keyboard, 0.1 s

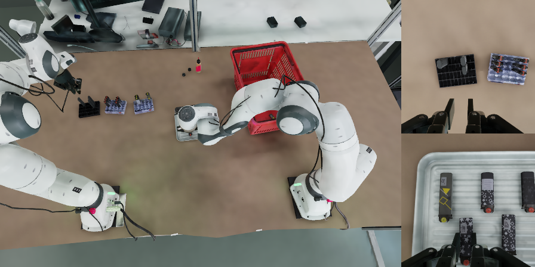R -75 1140 528, -2 97 24, 99 -2 16, 19. L -661 953 667, 0 100 0, 100 0 7, 22. Camera 1166, -1 91 41, 100 1 0

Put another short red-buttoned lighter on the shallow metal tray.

R> x19 L> x1
